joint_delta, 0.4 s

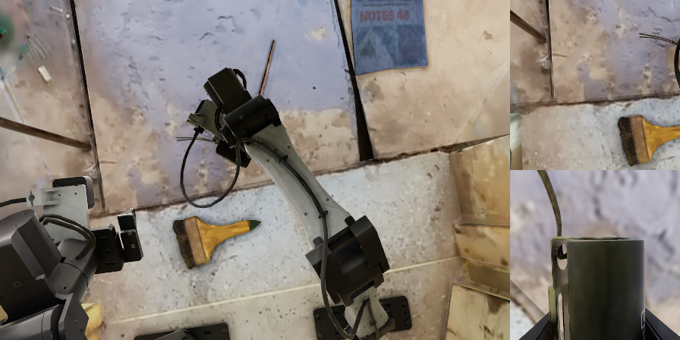R joints 25 125 106 -66 -8 -30, 396 13 79, 3 16 -99, 82 -57 -6, 44. L joints 12 76 99 -84 7 12, 272 229 320, 50 -1 -87, -2 -100 0, 98. Camera 244 -6 963, 10 -1 -99, -15 -99 -1

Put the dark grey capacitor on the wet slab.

R507615635498405172456
